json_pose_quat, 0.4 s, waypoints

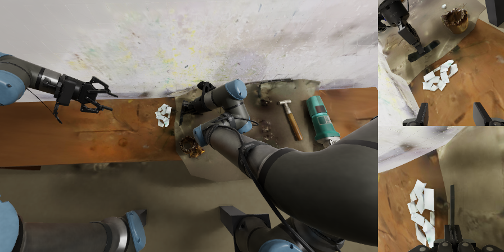R 553 -29 45, 10 64 -77, -12 -76 -64, 5. L 546 259 181, -6 -73 -68, -78 46 -43, 55. Camera 240 -38 736, 33 -2 -95, -4 -100 1
{"right": {"position": [0.553, -0.029, 0.045], "rotation": [0.341, -0.937, 0.071, -0.026], "gripper": 0.005}, "left": {"position": [0.546, 0.259, 0.181], "rotation": [0.197, 0.384, -0.833, 0.347], "gripper": 0.055}}

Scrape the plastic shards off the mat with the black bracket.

{"right": {"position": [0.552, -0.029, 0.039], "rotation": [0.337, -0.939, 0.070, -0.022], "gripper": 0.000}, "left": {"gripper": 0.056}}
